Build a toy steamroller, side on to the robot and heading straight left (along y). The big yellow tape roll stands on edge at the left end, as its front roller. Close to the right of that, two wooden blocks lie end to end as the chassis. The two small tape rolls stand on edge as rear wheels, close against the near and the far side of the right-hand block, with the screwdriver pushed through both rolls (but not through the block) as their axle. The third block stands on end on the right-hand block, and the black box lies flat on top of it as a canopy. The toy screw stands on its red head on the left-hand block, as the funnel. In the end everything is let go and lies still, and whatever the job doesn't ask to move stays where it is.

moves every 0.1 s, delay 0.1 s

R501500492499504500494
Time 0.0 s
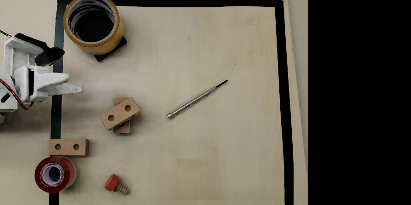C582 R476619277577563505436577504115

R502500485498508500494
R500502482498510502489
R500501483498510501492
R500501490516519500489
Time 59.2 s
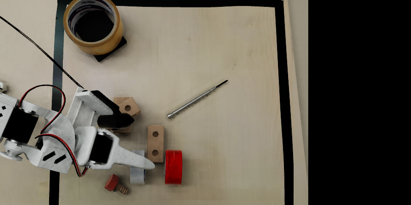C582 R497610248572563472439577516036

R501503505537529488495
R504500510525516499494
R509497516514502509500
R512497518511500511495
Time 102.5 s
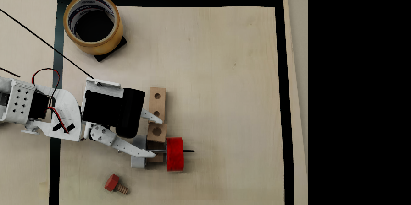C582 R503608258596521481519499598038

R495496488503505513500
R494497487504506514495
R494499487504506515495
R494499487504506514500
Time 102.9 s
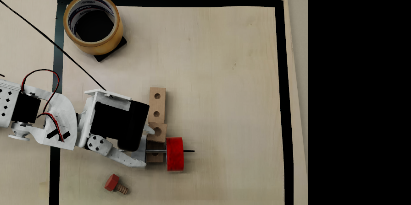C582 R500609255587545478525499597036

R495499488504506511500
R496498490503505508500
R496501492503504508500
R496503492503504508500
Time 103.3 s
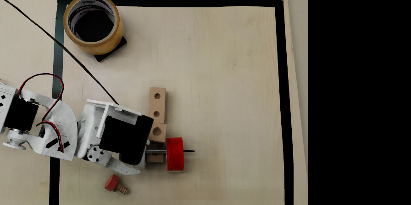C582 R499609252577559476530499595034

R496504491503504509500
R496504491503504508500
R498502494502503504500
R499500496501502502500
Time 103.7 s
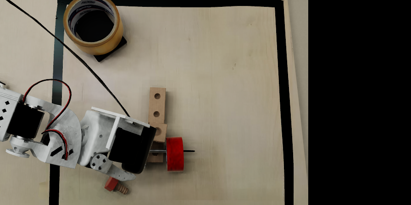C582 R497611250569568476533499594034

R499499496
R499500496
R499500497
R499500497
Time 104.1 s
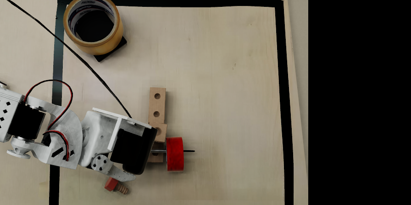C582 R497610250568569476533499594034

R499500498
hold
hold
hold
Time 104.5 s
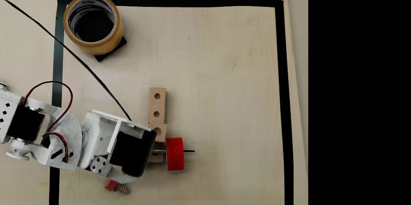C582 R497610249568569476534499594034

hold
R497504496503503507500
R494507492505504514500
R494509490506505515495
R494510490506505515495
R494511491507504515500
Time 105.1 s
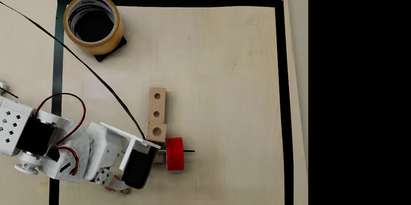C582 R494614246552583478540499592031

R493512491507505516500
R494513491507505515500
R494514491507505515500
R494515491508505515500
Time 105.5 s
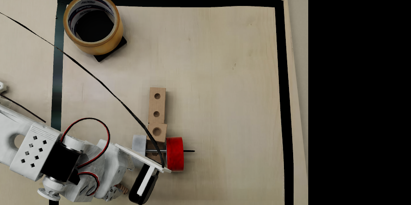C582 R491620242529595486546499589030

R494516491508505514500
R495516491507504513500
R495516492507504513500
R496517494506503509500
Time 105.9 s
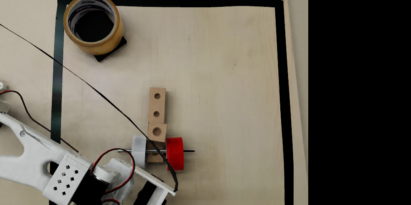C582 R488627239506600496553500585030

R498518496504502506500
R499511499502501504500
R498504497500502501490
R498502495500503499490
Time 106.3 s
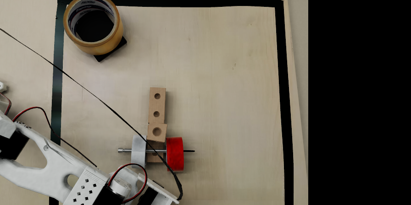C582 R487633237497600502555500584028

R498502497500502500493
hold
R500500499500500500480
R500501500500500500481
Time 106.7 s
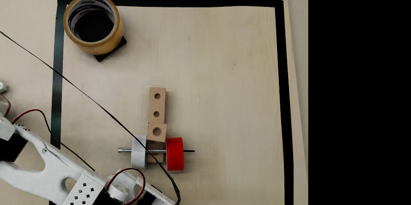C582 R486633236498600502557500582016

R500502500500500500490
R499501500500500500490
R500500500500500500490
R500493500499500499490
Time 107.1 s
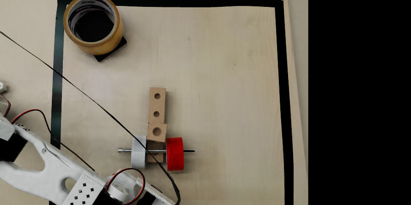C582 R486633236498600502557500582011

R501487499498500498490
R501483499498500497490
R500483500498500497490
R500489500
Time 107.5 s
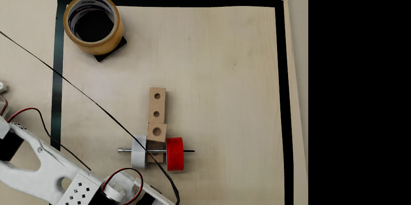C582 R487629236500600500557500582011

R501496500
hold
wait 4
R499499505499498499490
R499499509498497497490
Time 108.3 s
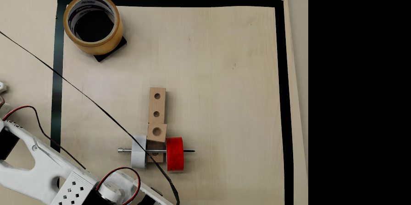C582 R487627236502600499557500582011

R499498510496496494490
R497498510496496493490
R496497513495495492490
R497496515494493491490
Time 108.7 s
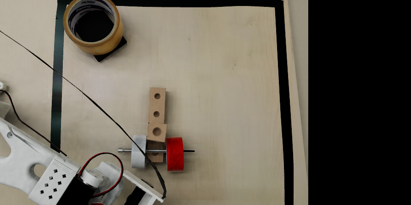C582 R485626239510599494556500583011

R498495517494492489490
R498495518493492487490
R498495518493492486490
R499495519493491486490
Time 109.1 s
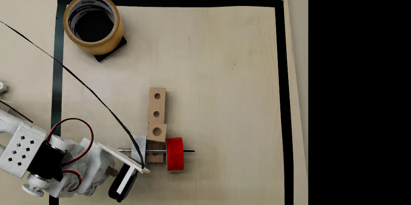C582 R483624245528595485549499587011

R501495518493491485490
R501495517493491485490
R502495517494490485490
R504495518494490484490
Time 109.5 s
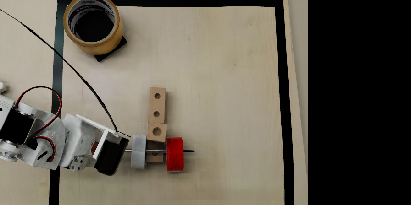C582 R484622251549585480540498592011

R505495517494490484490
R506494516495490484490
R508495516495491484490
R509495515495491484490
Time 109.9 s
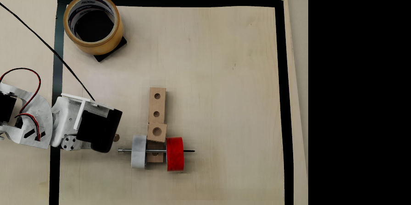C582 R486619257570569481529498596011

R509496515496491485490
R510496515496491484490
R511497514496492485490
R510498513497492487490
